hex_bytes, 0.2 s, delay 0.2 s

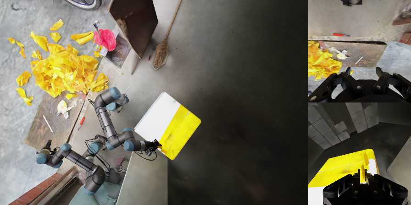R 48 1284 -312, 77 62 -15, -47 38 -80, 17. L -1033 1497 -359, -43 89 14, -33 -1 -94, 88. Camera 2109, 0 100 4, 100 0 0

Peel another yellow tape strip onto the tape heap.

8017917E58078197E4FF4800800800800800800000
